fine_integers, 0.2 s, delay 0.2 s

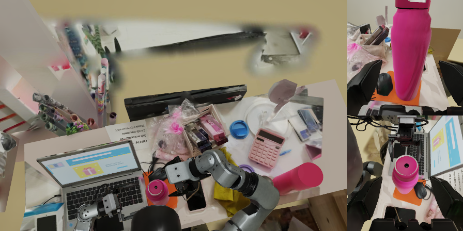R 198 -19 292, -17 74 -65, 97 23 0, 70. L 174 83 178, 22 -97 -11, -98 -22 1, 81. Camera 67 -31 1123, 39 -3 -92, -9 -100 -1
19818,-1898,29247,-14768,-18558,-6820,6968,17356,8341,17822,14598,-11555,12990,8064

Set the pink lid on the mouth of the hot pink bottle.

19822,-1900,29238,-14764,-18557,-6811,6988,17429,8684,18079,14625,-11567,13006,8180
